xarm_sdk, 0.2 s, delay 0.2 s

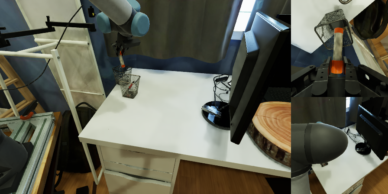R 420 556 207, -17 52 -84, -95 -32 -1, 23. Camera 320 -319 480, 23 80 -56, 96 -28 1
arm.set_servo_cartesian([420.1, 556.0, 207.1, -179.1, 33.2, -70.7])
arm.set_gripper_position(227)

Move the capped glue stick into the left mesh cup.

arm.set_servo_cartesian([419.4, 573.7, 203.6, -178.9, 33.7, -69.9])
arm.set_gripper_position(0)
